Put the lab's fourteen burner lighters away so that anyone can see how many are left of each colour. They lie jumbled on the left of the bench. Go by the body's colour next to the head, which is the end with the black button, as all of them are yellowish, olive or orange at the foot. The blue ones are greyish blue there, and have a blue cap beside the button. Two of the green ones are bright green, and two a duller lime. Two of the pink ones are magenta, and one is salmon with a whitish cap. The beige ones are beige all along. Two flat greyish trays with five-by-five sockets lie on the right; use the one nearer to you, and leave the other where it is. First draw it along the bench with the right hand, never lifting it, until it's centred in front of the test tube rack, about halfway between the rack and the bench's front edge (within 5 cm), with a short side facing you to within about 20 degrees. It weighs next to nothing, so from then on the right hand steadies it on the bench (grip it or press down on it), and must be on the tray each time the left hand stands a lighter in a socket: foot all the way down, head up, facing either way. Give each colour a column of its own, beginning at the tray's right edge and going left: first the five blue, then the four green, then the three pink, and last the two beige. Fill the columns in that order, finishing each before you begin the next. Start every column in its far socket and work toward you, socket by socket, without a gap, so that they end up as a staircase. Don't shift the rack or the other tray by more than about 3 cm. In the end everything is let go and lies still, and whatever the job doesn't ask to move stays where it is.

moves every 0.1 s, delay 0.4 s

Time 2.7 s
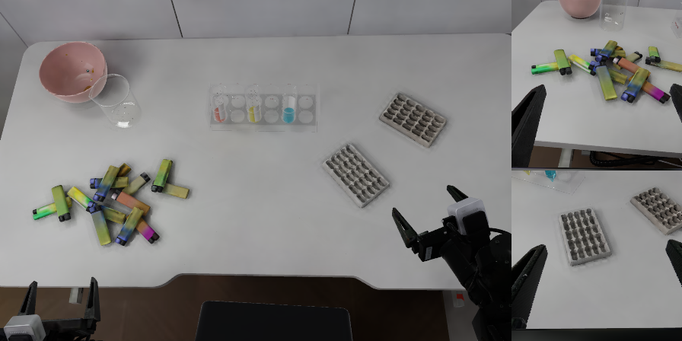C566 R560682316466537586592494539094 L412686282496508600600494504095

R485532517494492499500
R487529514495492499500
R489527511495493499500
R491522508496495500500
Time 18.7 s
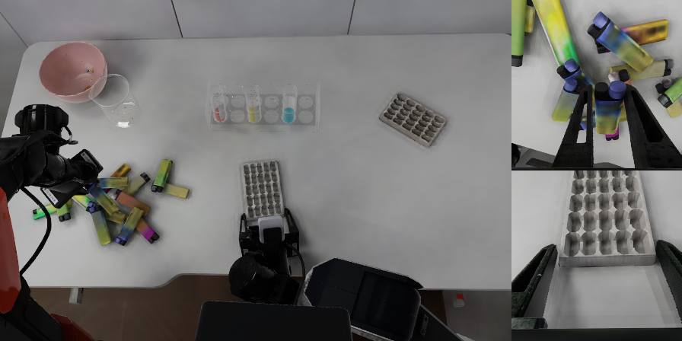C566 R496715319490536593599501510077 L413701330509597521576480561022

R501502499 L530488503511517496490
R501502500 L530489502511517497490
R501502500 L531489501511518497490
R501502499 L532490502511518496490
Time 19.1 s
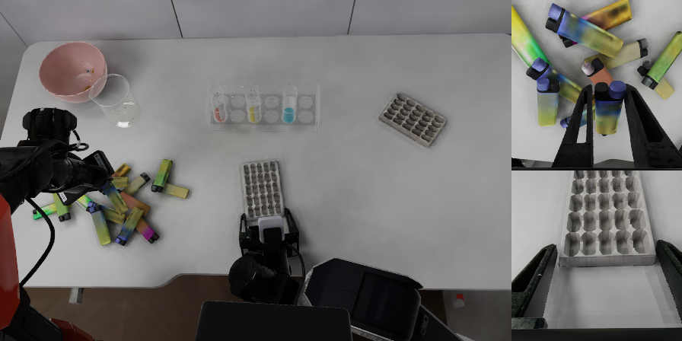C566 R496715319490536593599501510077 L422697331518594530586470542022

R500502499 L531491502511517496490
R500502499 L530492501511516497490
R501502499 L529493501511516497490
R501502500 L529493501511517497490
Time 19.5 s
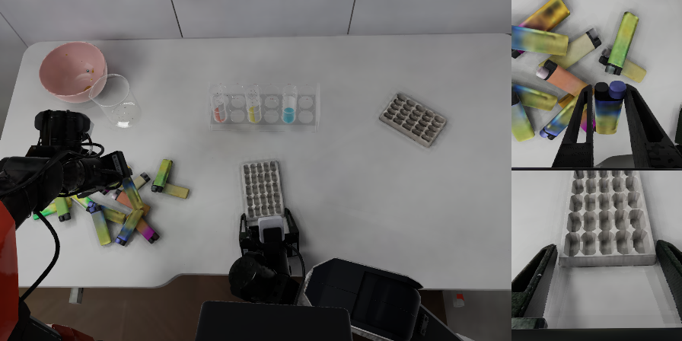C566 R496715319490536593599501510077 L433693332531587538591461516022

R501502500 L528495501511516498490
R501502499 L528496501511516498490
R500502499 L528497500511517497490
R501502499 L528498500511516497490
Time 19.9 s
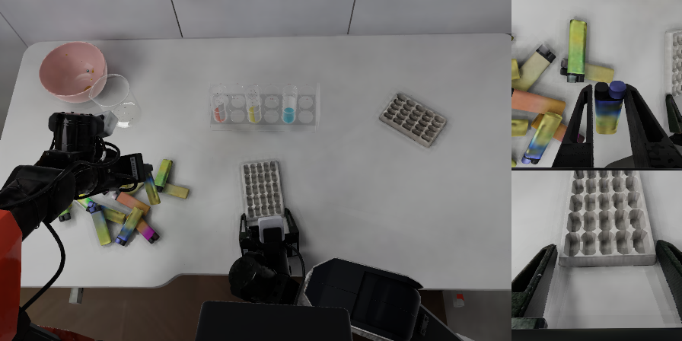C566 R496715319490536593599501510077 L443690334543579544590457489022

R501502500 L527501500511515498490
R501502500 L527502500511516498490
R501502499 L527503500511516498490
R500502499 L527505501511515498490
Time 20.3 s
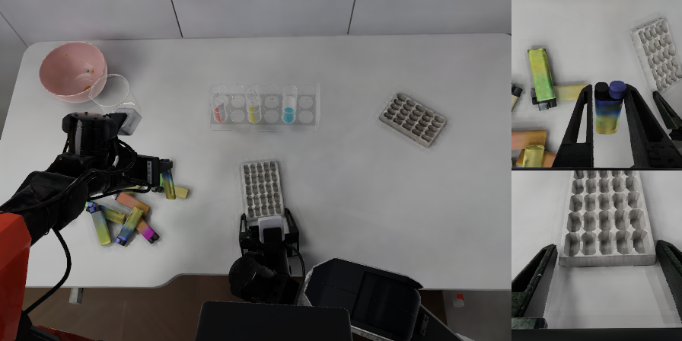C566 R496715319490536593599501510077 L453687335555569546583459463022

R500502499 L528507500510515498490
R501502499 L528508500510515498490
R501502500 L528509500511515498490
R501502500 L528510500511516498490
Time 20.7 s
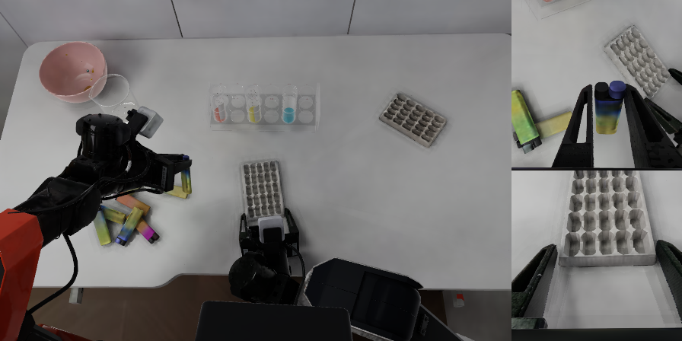C566 R496715319490536593599501510077 L463686336567559546572466440022

R501502499 L528511499511516498490
R500502499 L528512500511515498490
R501502499 L528514500511514498490
R501502499 L528515500512514498490
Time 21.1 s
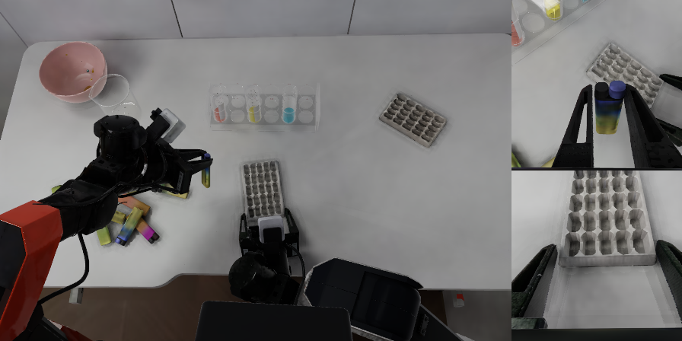C566 R496715319490536593599501510077 L474686337579547540554479419022

R501502500 L528516499512515498490
R501502500 L528517500511515498490
R501502499 L527518501511514498490
R500502499 L525517502511513498490
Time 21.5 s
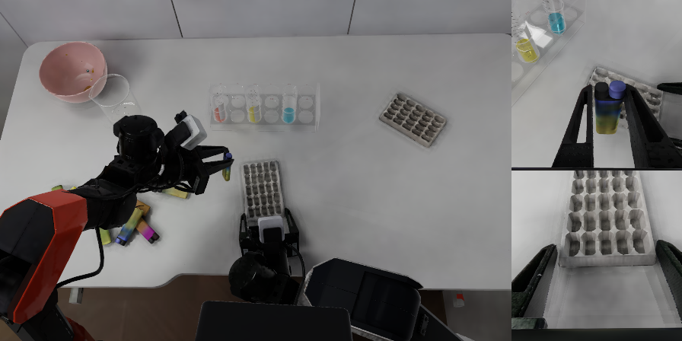C566 R496715319490536593599501510077 L484686338588535533537495407022

R501502499 L517516501506508499490
R501502499 L514515501505506499490
R501502500 L513513501506507498490
R501502500 L513512501505507498490
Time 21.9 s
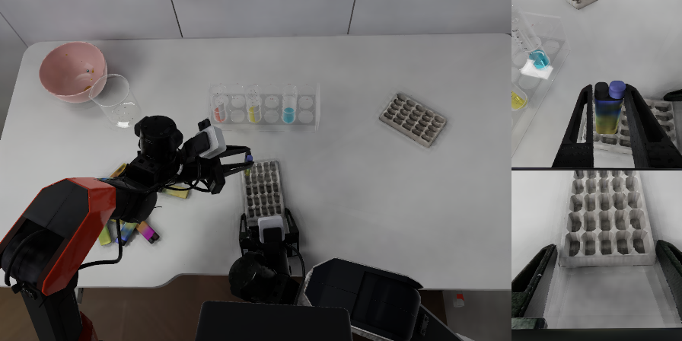C566 R496715319490536593599501510077 L493689338593528523521510403022

R501502499 L510512501503505500490
R500502499 L508511500501503500490
R501502499 L507510500
R501502499 L507510500
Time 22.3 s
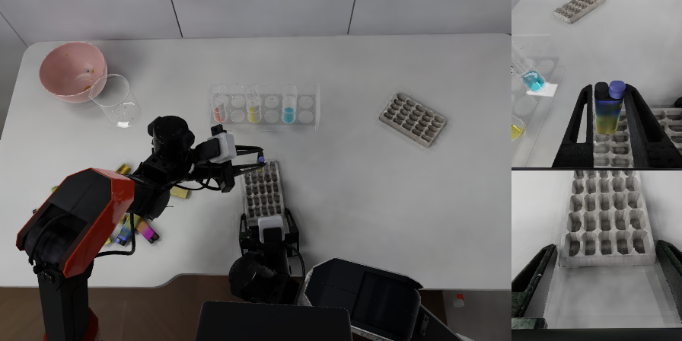C566 R496715319490536593599501510077 L497692339596523518514519403022

R501502499 L508510500
R501502500 L508509500
R501502500 L505507500
R501502499 L503505500
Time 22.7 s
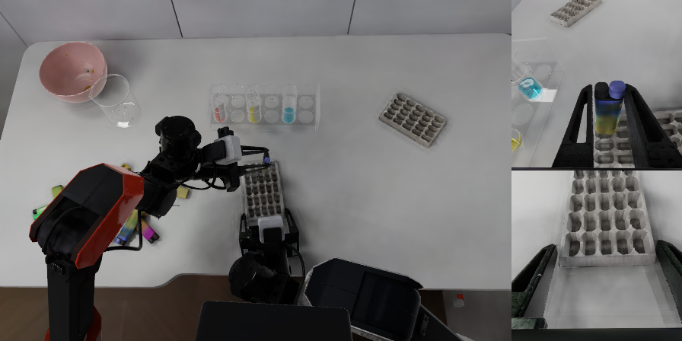C566 R496715319490536593599501510077 L499694340596523517512521403022

R500502499 L502503499
R501502499 L501503499
R501502500 L501503499
R501502500 L501503499
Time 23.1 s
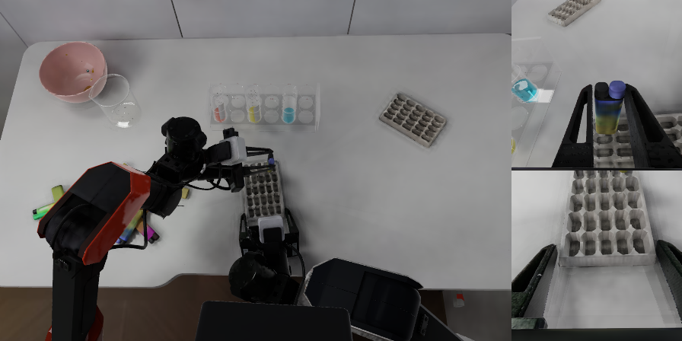C566 R496715319490536593599501510077 L501696340596523516512520403022

R501502499 L501503499
R500502499
R500502499
R501502499
R501502500
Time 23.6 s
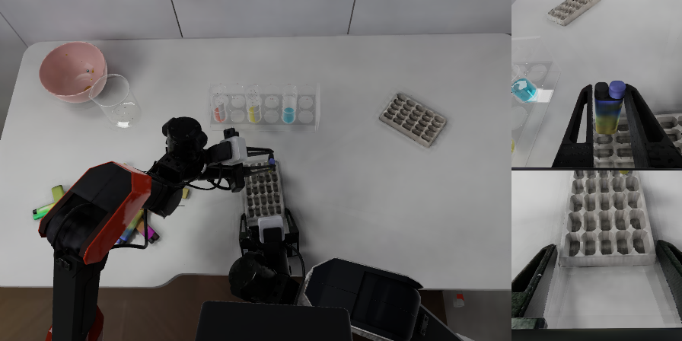C566 R496715319490536593599501510077 L501696340596523516511520403022

R501502500
R501502499
R500502499 L502502503499500502490
R501502499 L505503506499501504490
R501502499 L505503506500501503490
R501502500 L503504503
R501502500 L500506501
R501502499 L500507500
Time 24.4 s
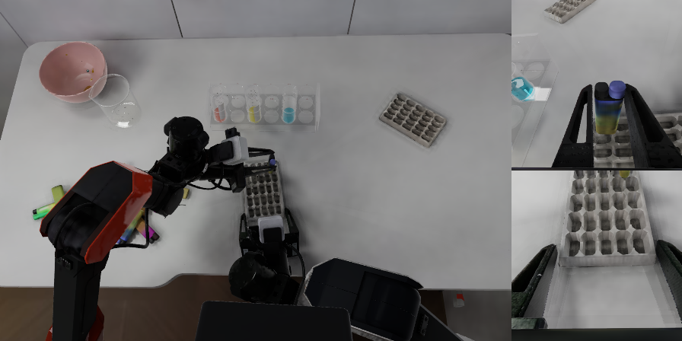C566 R496715319490536593599501510077 L502697341596526515510519402022

R500502499 L500506501
R501502499 L501506500
R501502499 L501506499
R501502500 L501505498
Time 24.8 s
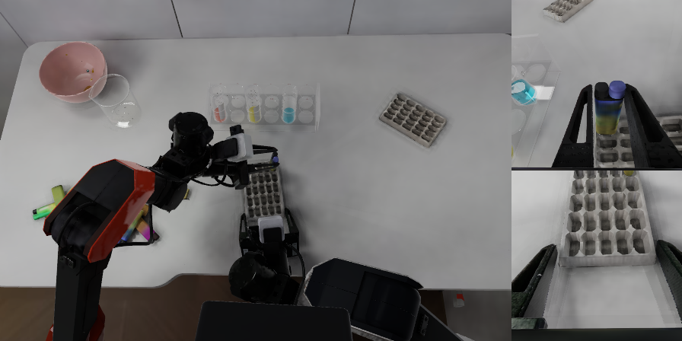C566 R496715319490536593599501510077 L503697341596525515510520403022

R501502500 L500504498497499499490
R501502499 L499503498497499498490
R500502499 L498504501495500497490
R501502499 L497505503491501496490
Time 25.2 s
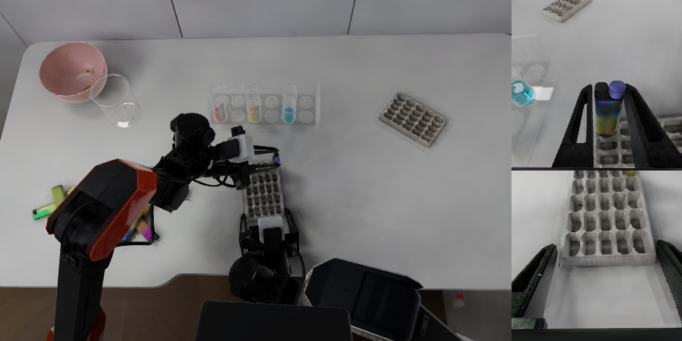C566 R496715319490536593599501510077 L503698341596526515510520403022

R501502500 L498505503493501497490
R501502500 L498506502495501498490
R501502499 L498505503496500498490
R500502499 L498504502497500499490
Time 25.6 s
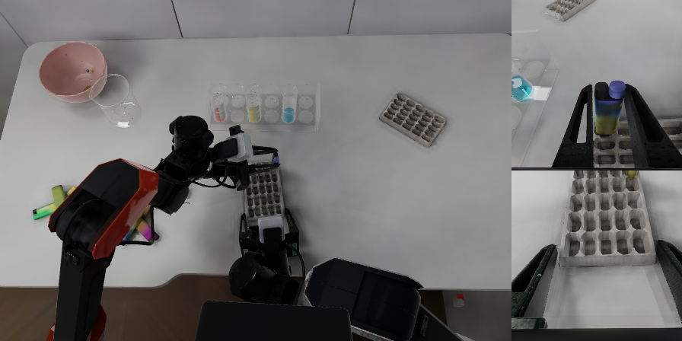C566 R496715319490536593599501510077 L503699342596522515512512402022

R500502499 L498503501
R501502499 L499502500
R501502500 L499502500
R501502500 L499502500
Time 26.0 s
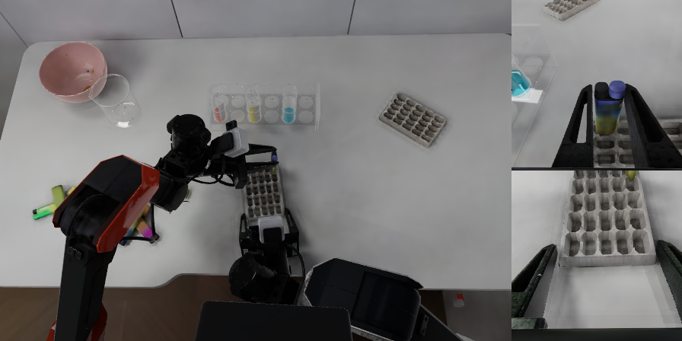C566 R496715319490536593599501510077 L502699343597520514512508401022

R501502499 L499502500
R501502499 L499502500
R501502499 L499502500
R501502499 L499502500
R501502499
R501502500
R501502500
R501502499
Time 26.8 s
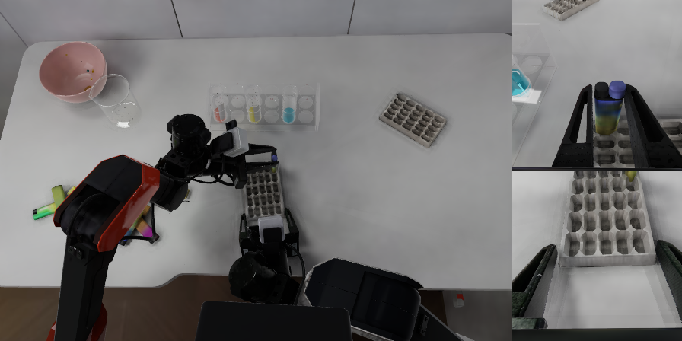C566 R496715319490536593599501510077 L502699343597520513512508401022

R500502499 L500501500499500500514
R501502499
R501502500
R501502500 L500497501501500500492
R501502499 L500496501502500499491
R501502499 L500496500501500499494
R501502499 L500497500
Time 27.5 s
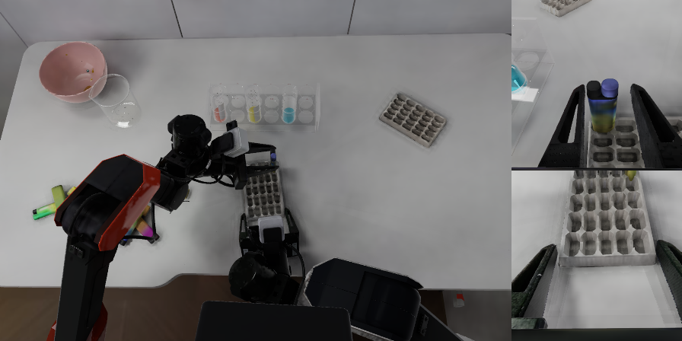C566 R496715319490536593599501510077 L502701343597521513511506401035

R501502499
R501502499
R501502500 L497498499
R501502500 L495497499
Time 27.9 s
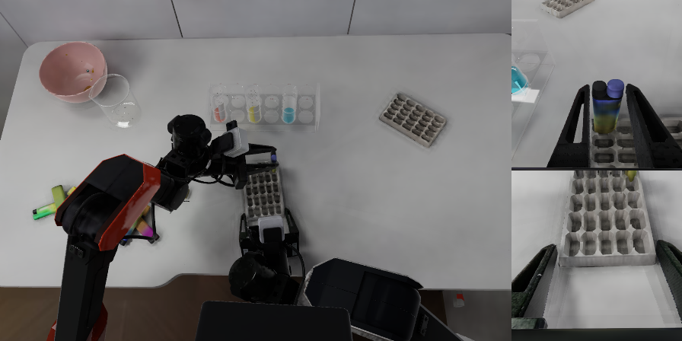C566 R496715319490536593599501510077 L502700343597520513511507401026

R501502499 L487492499
R500502499 L481489499
R501502499 L476486500497495502505
R501502499 L474486500493491504505
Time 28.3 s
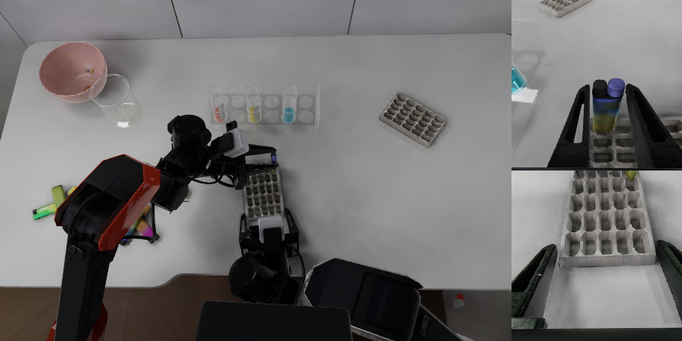C566 R496715319490536593599501510077 L502700342597521512511506401026

R501502500 L472484500490488505500
R501502500 L471483500488487505500
R501502499 L470483499488486505500
R500502499 L469483499488486505500
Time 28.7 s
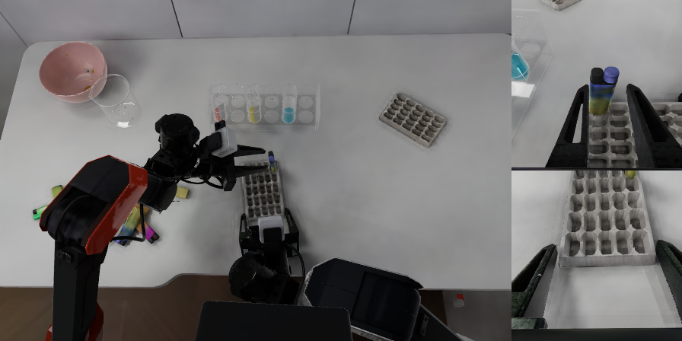C566 R496715319490536593599501510077 L495699341596525514515500401030

R501502499 L468485499488486505500
R501502499 L467486500489486505500
R501502500 L467487501489486505500
R501502500 L467488501489486505500
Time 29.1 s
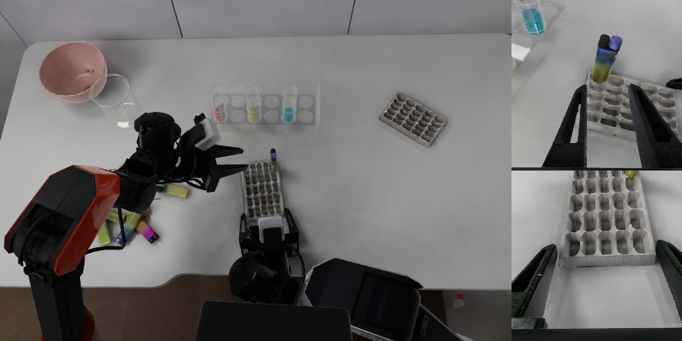C566 R496715319490536593599501510077 L484696340589538524533482407030

L468489502489486505500
R500502499 L467491502489486505500
R500502499 L467493502489486505500
R500502499 L467495502488485505500
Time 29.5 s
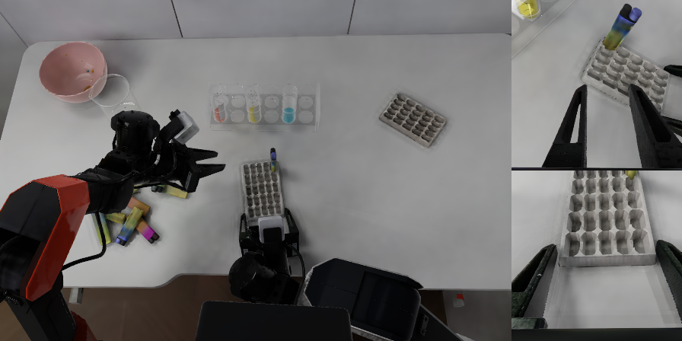C566 R496715319490536593599501510077 L472695339581551531551469420030

R501502499 L467496502488486505500
R501502500 L467497502488486505500
R501502500 L466499503488485505500
R501502499 L465501502488486505500
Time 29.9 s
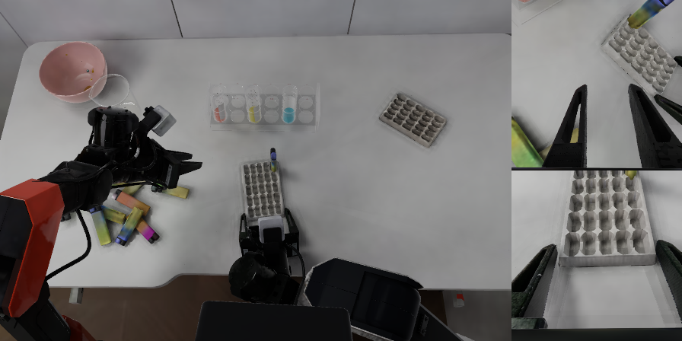C566 R496715319490536593599501510077 L461694339570563534567459437030

R500502499 L465502501488486505500
R501502499 L465504502487485505500
R501502499 L464506501487485505500
R501502499 L464508501487485505500
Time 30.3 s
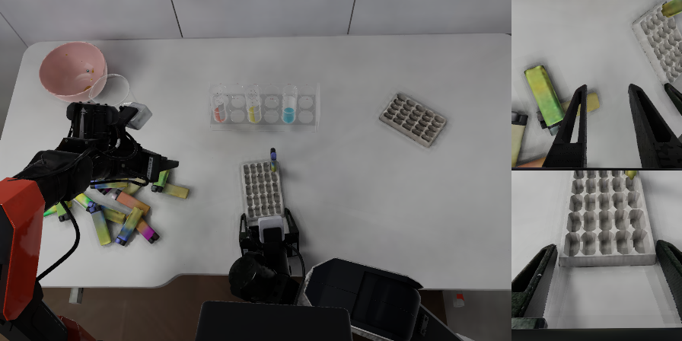C566 R496715319490536593599501510077 L449694339559574533579455458030

R501502500 L463510500487485504500
R501502500 L463510501486486504500
R501502499 L463512500486486505500
R500502499 L464513501486486505500
